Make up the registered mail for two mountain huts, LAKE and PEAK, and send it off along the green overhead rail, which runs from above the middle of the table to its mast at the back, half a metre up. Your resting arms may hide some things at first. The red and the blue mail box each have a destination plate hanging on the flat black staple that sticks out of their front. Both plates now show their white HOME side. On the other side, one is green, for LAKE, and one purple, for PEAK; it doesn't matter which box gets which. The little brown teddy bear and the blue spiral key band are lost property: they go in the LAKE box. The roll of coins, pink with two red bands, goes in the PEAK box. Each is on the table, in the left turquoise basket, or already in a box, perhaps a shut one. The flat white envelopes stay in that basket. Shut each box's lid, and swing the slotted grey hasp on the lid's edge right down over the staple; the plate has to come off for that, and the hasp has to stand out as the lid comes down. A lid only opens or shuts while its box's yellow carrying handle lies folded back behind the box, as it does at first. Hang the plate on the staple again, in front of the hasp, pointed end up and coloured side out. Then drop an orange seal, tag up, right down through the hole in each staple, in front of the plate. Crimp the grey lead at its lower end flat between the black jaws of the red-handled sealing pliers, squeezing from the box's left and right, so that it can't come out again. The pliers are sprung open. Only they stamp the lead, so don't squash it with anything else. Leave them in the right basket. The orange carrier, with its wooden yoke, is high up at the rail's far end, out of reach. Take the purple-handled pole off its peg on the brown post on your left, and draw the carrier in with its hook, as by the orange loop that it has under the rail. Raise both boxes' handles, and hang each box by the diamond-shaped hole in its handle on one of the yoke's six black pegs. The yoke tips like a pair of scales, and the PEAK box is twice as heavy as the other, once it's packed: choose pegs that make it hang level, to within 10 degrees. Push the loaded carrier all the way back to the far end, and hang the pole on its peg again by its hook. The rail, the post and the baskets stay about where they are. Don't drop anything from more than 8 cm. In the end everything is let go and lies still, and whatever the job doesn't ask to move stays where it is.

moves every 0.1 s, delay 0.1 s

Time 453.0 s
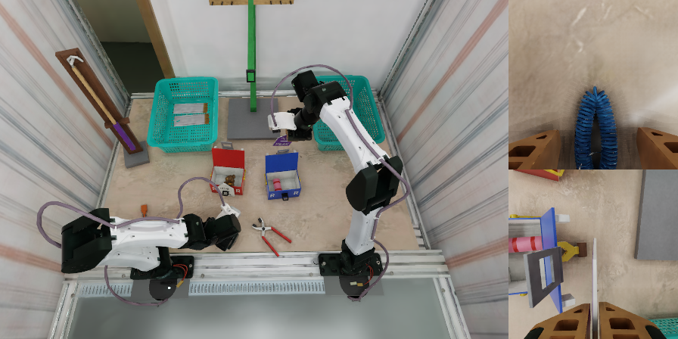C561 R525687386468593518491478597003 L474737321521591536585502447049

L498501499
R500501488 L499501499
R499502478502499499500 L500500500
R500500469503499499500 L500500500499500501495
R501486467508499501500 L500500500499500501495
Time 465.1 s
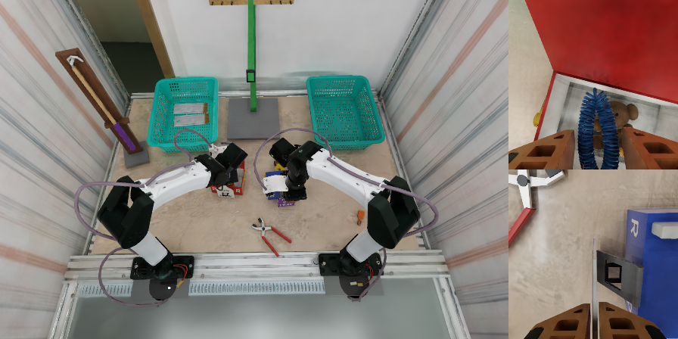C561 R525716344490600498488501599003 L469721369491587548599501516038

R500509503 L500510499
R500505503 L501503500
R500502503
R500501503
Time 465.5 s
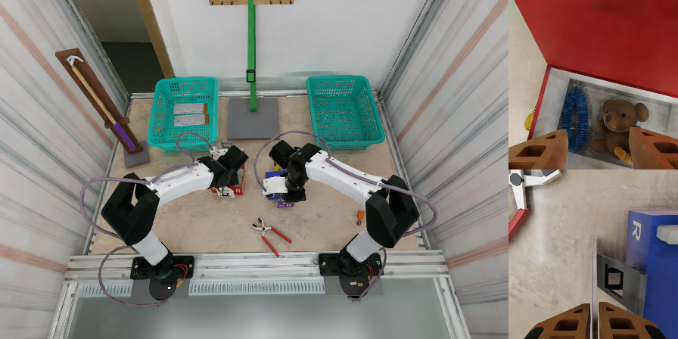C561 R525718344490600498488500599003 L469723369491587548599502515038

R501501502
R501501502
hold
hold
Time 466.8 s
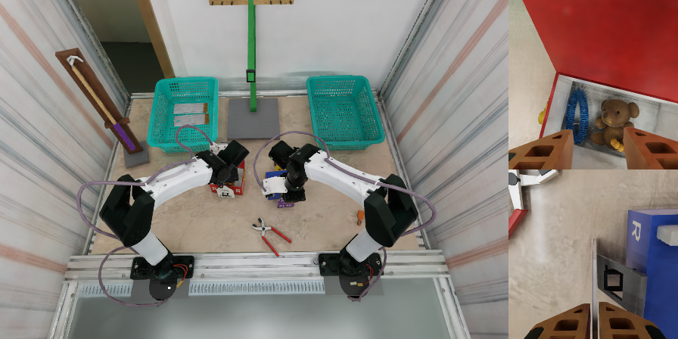C561 R525719344491600498489501599003 L469714369490588547598502517031

R500497510 L499474483493480490500
R500495511 L500478481492477488500
R499495512501500503500 L501484479490475487500
R498495513501499503500 L501487477489474488500
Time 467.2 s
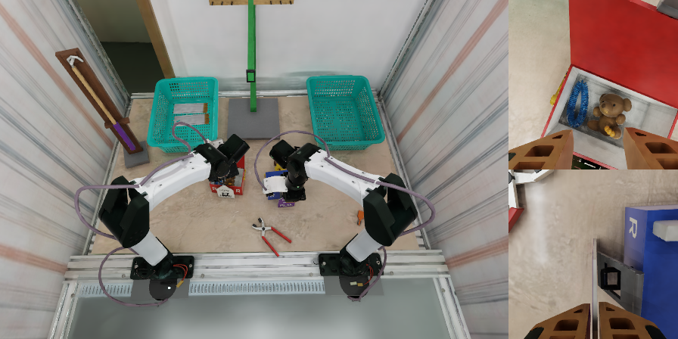C561 R526719345491600498491501600003 L469710367489590541594496535031

R498495512501499503500 L502488478489474488500
R497495510502499503500 L502491478488473489500
R497495510502498502500 L501493478487473491500
R497495510502498502500 L501493477487472491500
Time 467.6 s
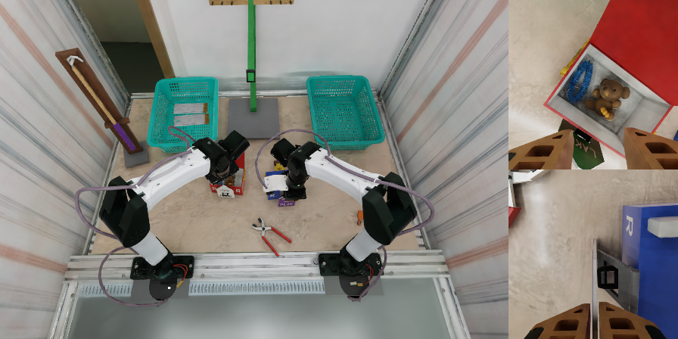C561 R526719346490600497491502600003 L469707362490595531580490559031

R497495510502499502500 L500492477487472492500
R497495510502499502500 L500492477487471493500
R497495509502499502500 L500494480487471494500
R497495506502499502500 L500497481487471495500
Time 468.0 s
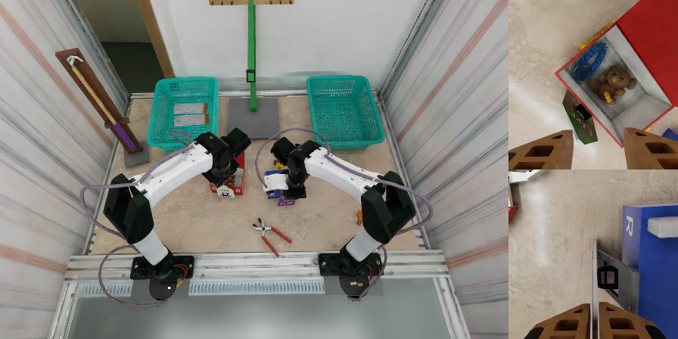C561 R526719347490599497491502600003 L470706359490597522565490576031

R497495504502499502500 L501501484487470496500
R498496502 L502504488487470497500
R498497502 L501510491488473497500
R499498501 L499513492490477498500
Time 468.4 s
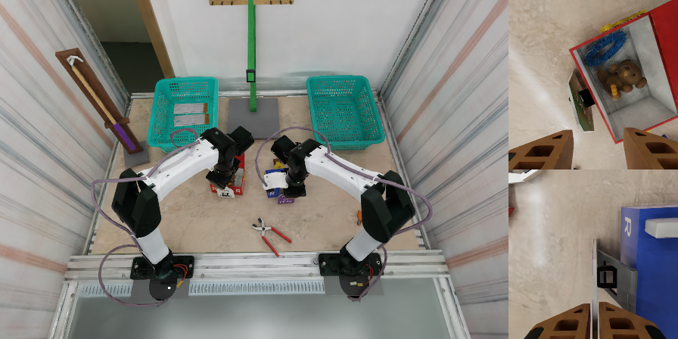C561 R526718348489599498490501599003 L472709358489599511544495590031

L498512492491482498500
R501499498 L499508492493487498500
R501499497 L498509492494491499500
R501499496 L498510492495494499500
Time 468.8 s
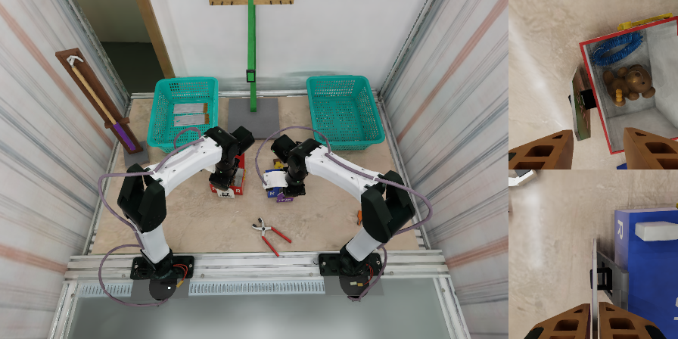C561 R525718349488599500490499599003 L472712357489599506533498594031

R501499496 L498511493495495499500
R501499497 L499511494496496499500
R501499497 L500511495496496499500
R500499498 L499512495496496499500
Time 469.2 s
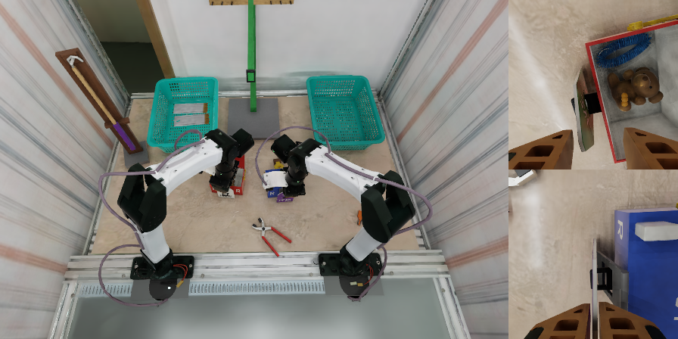C561 R525718349488599500490499599003 L471715357489599506532498595031

R500499498 L500509495496496499500
R500499498 L500506495496497499500
L500503495496497499500
L499503495496497499500
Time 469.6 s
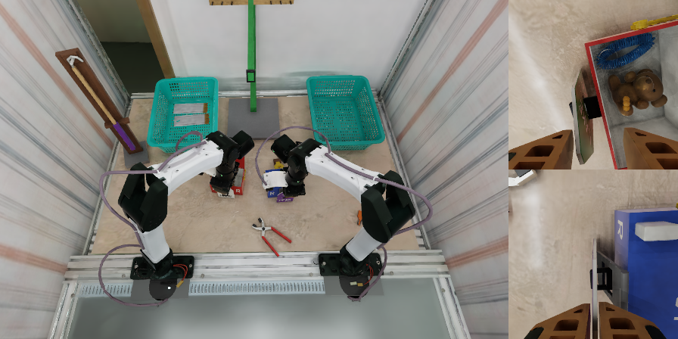C561 R525718349488599500490499599003 L471717357489599506531498595031

L499502494496497499500
L499502494496497499500
L498502494496497500500
L497502495496498500500
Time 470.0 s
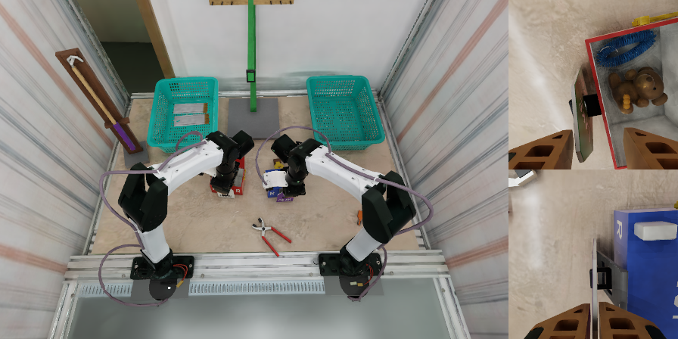C561 R525718349488599500490499599003 L472717357490599504530499595031

L497501496497499501500
L497500496
L497499496
L497499497
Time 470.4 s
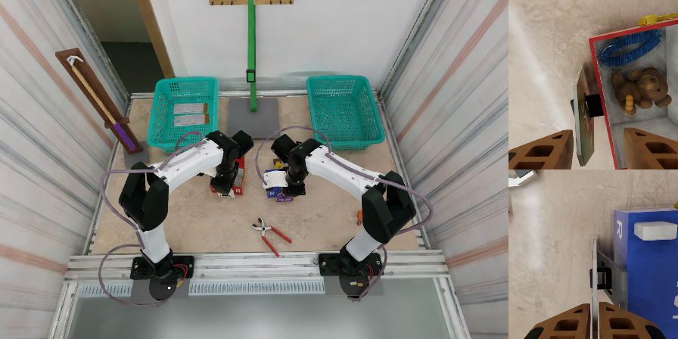C561 R525718349488599500490499599003 L472717356490599503529500596031

L498499498
hold
hold
hold
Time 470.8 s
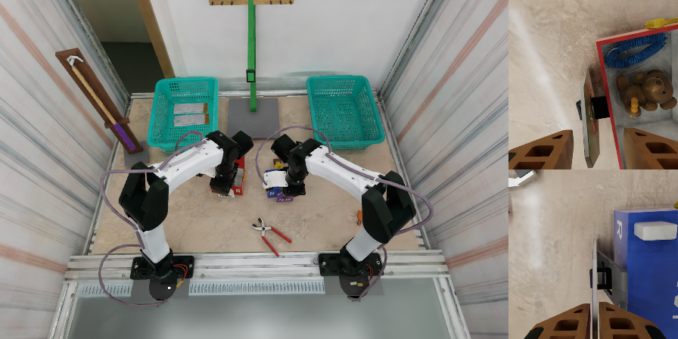C561 R525718349488599500490499599003 L471717355489599502529502596031

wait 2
R501501503 L501504500
R500501506 L501508500
R499501505 L501508500
R499501508 L502507501
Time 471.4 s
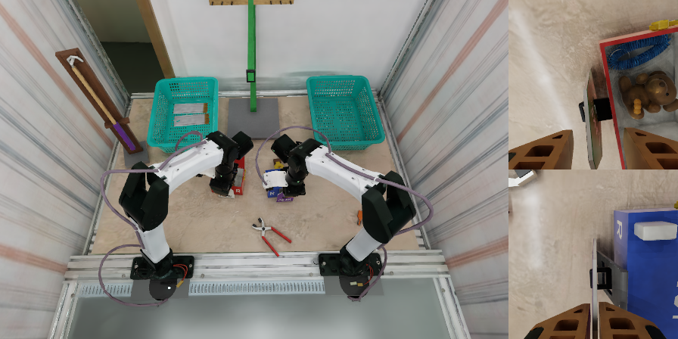C561 R525718349488599500490499599003 L470718354488599500529503596031

R499501511 L504504503
R498501512 L504503504
R497502514 L504503503
R496503515 L503502503
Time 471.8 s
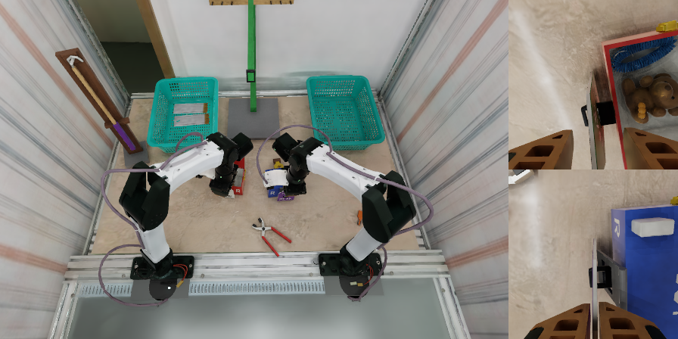C561 R526717350488599500491499600003 L470719355489599501529503596031

R496504515 L502500502
R495503513 L501500502
R495503511
R495502509
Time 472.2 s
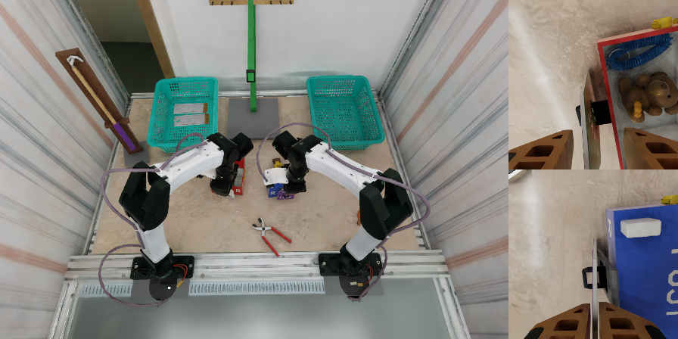C561 R526718352489599499491500600003 L471720355490599502529501596031

R495502509
R495502509
R495502509
R496502508
R497502505
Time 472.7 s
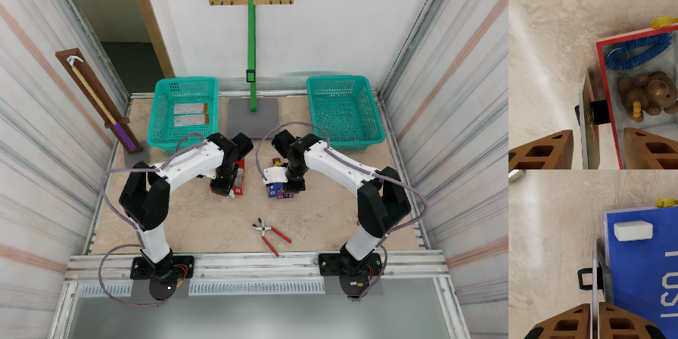C561 R525718353489599499490500600003 L471720356490599502529501596031

R498502503
R498502502
R498502501
hold
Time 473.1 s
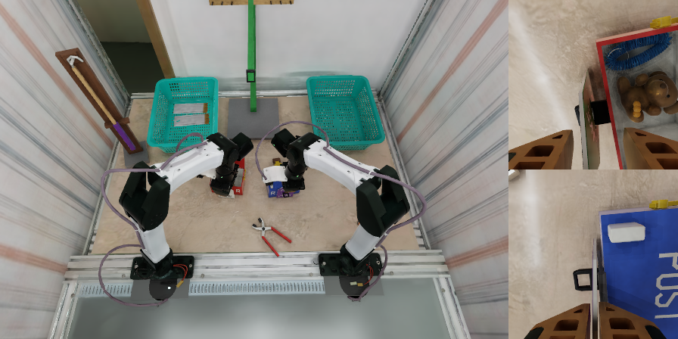C561 R525718354489599499490500599003 L471720356490599502529501596031

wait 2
R499502501 L499496497
R499502502 L499493496
R500502502 L499493496500499500495
R500501502 L499493496500499500495
R500501502 L498493496500500500490
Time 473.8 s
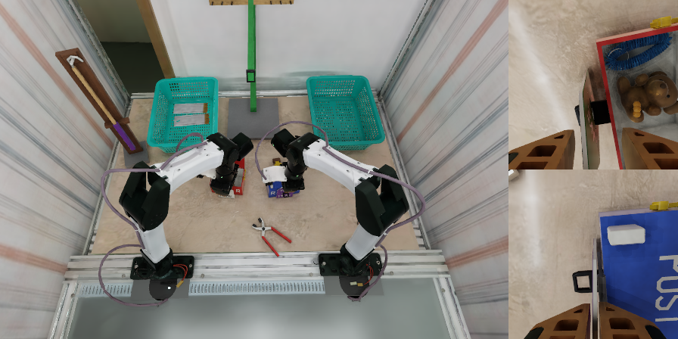C561 R525718354489599499490500599003 L471720356490599502528501596027

R500501502 L498493496500500500490
R500501502 L498493496500500500490
R500501502 L498493496500500500491
L499493496500500500492
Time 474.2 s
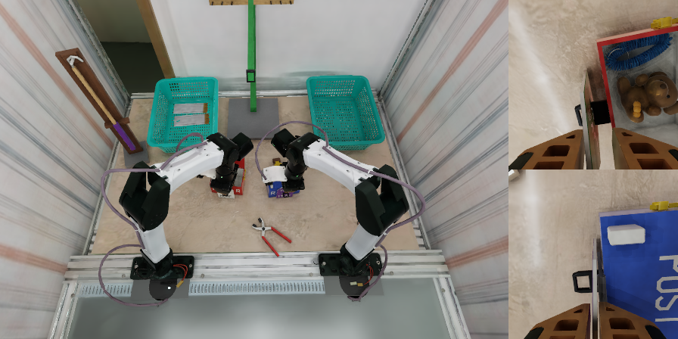C561 R525718354489599499490500599003 L471720355489599502528501596012

L499493497500500500494
L500494498501500499495
L501494500
L501496500
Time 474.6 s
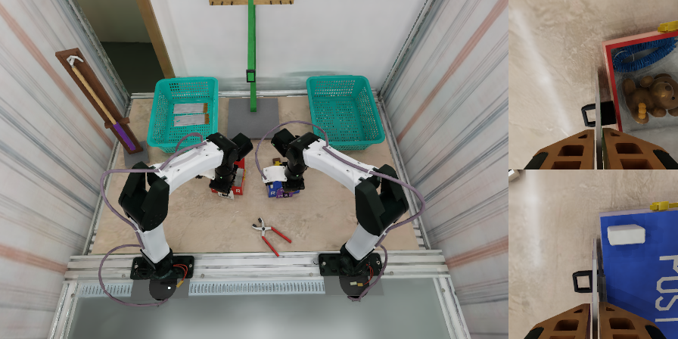C561 R525718354489599498490500599003 L470718355489599501528502596002

L501498500
hold
R500500502501500500524 L501500500500500500505
R500501501501500500524
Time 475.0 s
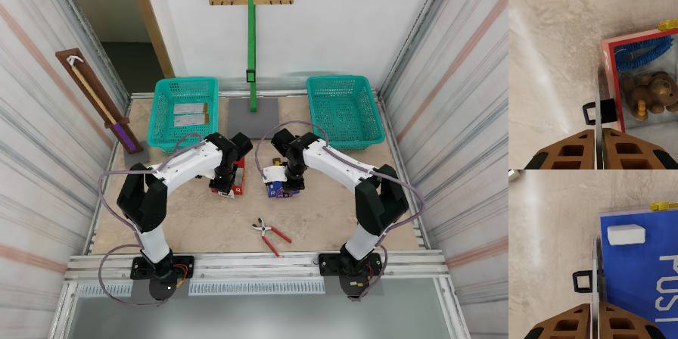C561 R524719355488599499490499599018 L471718354490599502528501596003

R501500500501500499515
R502498497
R503498495
R503498495
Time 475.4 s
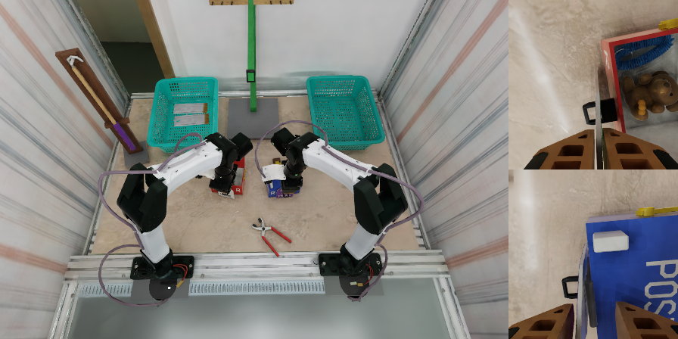C561 R524719356487599501490498599025 L471718354490599502528501596003

R503498496
R504498496
R509485494499500499513
R514471491499500499513
R516461490500500500507
R527466489 L498500494
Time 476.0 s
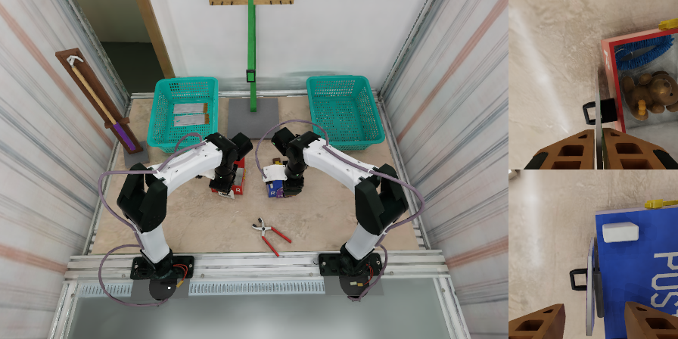C561 R526715355488599499490499600038 L471718354490599502528501596003

R538480487 L496500488
R547495483 L494499482
R537504483496498498500 L494500484
R532506483494504497500 L491491484
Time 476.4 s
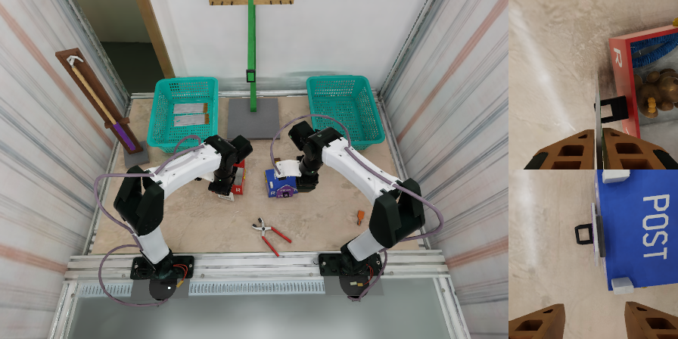C561 R538709353488599502494497600038 L470717351490599503529500596003

R531504485494511496500 L488483483
R530504484493517495500 L485471484
R528502485493521494500 L483464486
R519502487494518495500 L486470491
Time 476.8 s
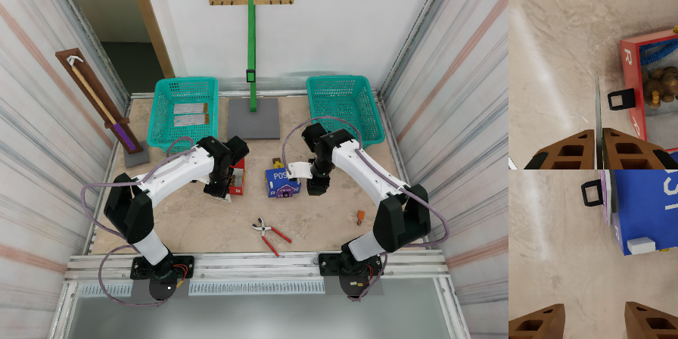C561 R546710351491600499505501600038 L467709347491600503528500596003

R520503486493520494500 L491481495496522502500
R522503486492523494500 L493493496494545504500
R525503485491527493500 L495499498492564504500
R526504485491528492500 L497499501492574503500
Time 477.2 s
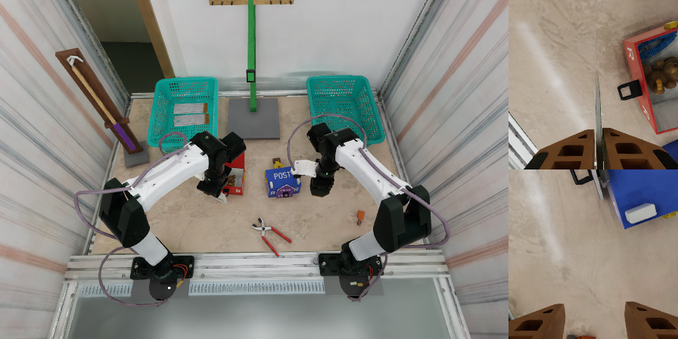C561 R550710350494600496525506597038 L466704345489599502555504584003

R526505484490529492500 L498499503492578502500
R525506484490529492500 L499499503492581502500
R525508483489529492500 L500499503492582502500
R524510483489529492500 L501499504492583502500
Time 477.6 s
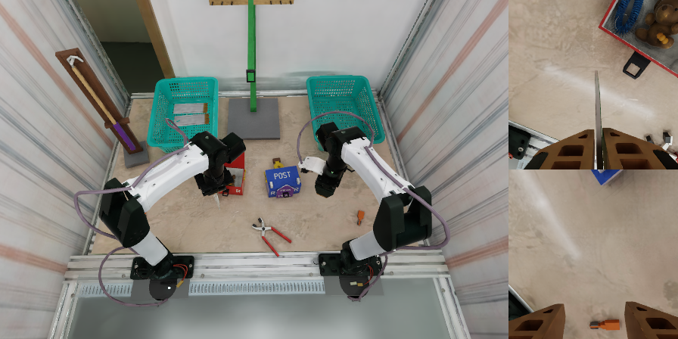C561 R557710349498600492550508586038 L466704344488599501596511524003

R523513483488529492500 L501499505492583501500
R523515483487529491500 L501499505492583501500
R522516483486528491500 L501500505492583501500
R522516483486528492500 L501500505492583501500
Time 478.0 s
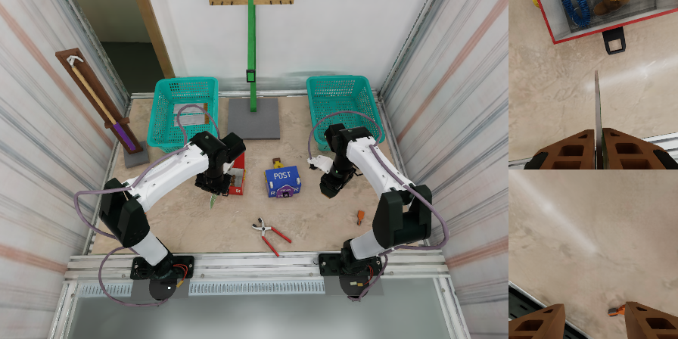C561 R563713347500599485572511569038 L466704344488599501585511449003

R522515482487528492500 L501500506492583501500
R522514482487528492500 L502500505492583501500
R521514482486528492500 L502500505492584501500
R521514482485528492500 L502500505492584501500
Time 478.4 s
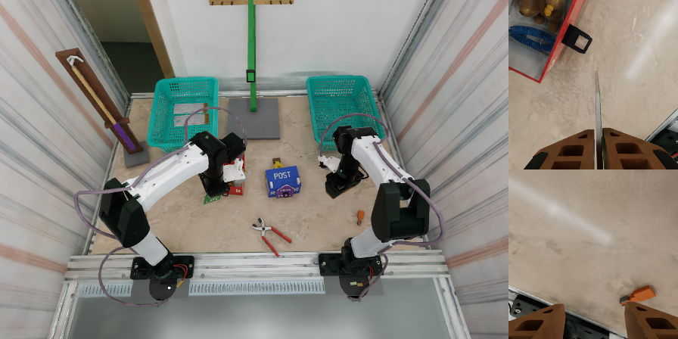C561 R570716346500597477590511543038 L466704343488599502515503401003

R520514481485527492500 L495489513499560495500
R519513480485526492500 L488478520504535488500
R514510481487520494500 L488478519505517486500
R514510481487520494500 L488472522507508482500
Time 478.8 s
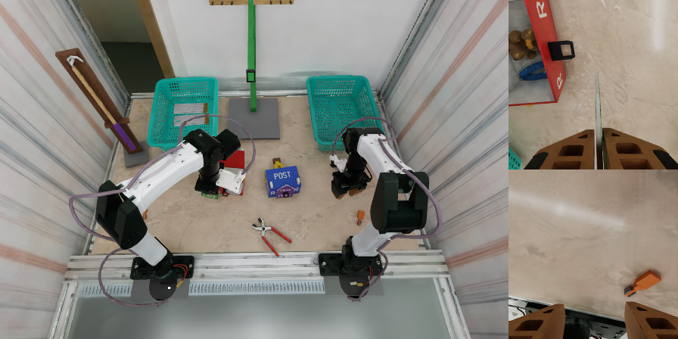C561 R575719345498595470597509522038 L460700346493600505481504402003

R515510480486521494500 L493471523507505479500
R513509480487518495500 L497477521506503481500
R515510479486519495500 L496474523507502479500
R516511479485520495500 L497471524508502477500
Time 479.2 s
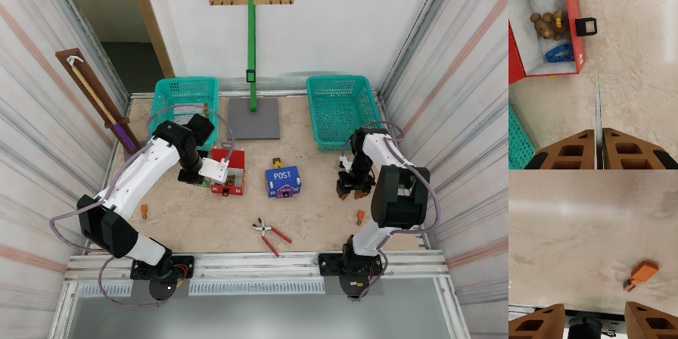C561 R578721344496594466600506504038 L455693351506599510482511402003

R514510480486517496500 L499474523508501479500
R521514478487513496500 L502474529508502481500
R528516477490508497500 L507474534508503483500
R537521476490507497500 L506473541508502482500
